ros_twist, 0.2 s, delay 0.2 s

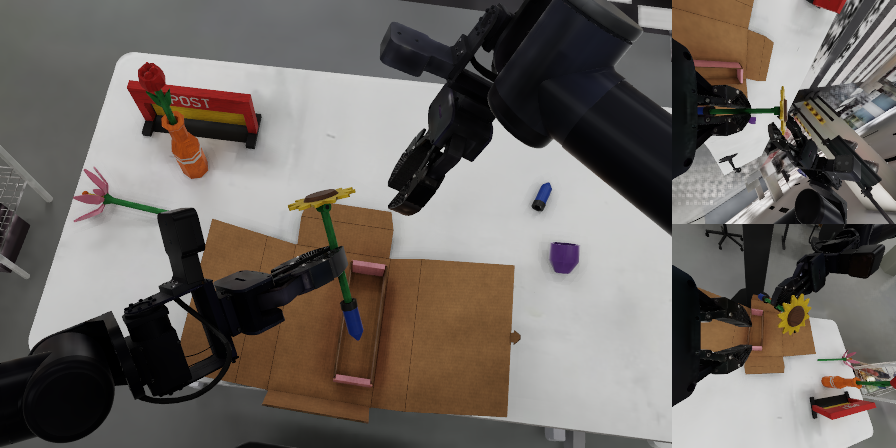R 467 -18 239, -38 40 -84, 92 4 -39, 35. L 369 60 231, 60 -69 -39, -24 -63 74, 10. Camera 141 28 926, 37 4 -93, 12 -99 0

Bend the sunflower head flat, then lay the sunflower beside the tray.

right_twist: {linear: {x: -0.057, y: 0.019, z: 0.073}, angular: {x: 0.59, y: 0.06, z: -0.24}}
right_gripper: {position: 0.008}
left_twist: {linear: {x: -0.057, y: -0.006, z: 0.003}, angular: {x: -0.02, y: -0.16, z: -0.71}}
left_gripper: {position: 0.000}
